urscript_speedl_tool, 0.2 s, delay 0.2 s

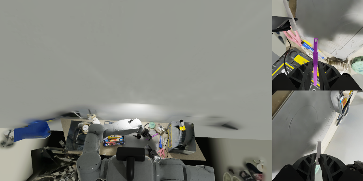R 117 1388 237, -39 59 70, -48 -79 39, 9. L 149 1369 314, 58 80 -15, -35 41 84, 7. Camera 1485, 1 87 50, 100 -1 0

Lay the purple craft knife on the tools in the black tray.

speedl(in_tool([0.019, 0.016, 0.011, 0.00, 0.00, 0.00]), a=5) # right
rq_move(255) # right
speedl(in_tool([-0.003, -0.004, -0.002, 0.10, -0.12, -0.19]), a=5) # left
rq_move(255) # left
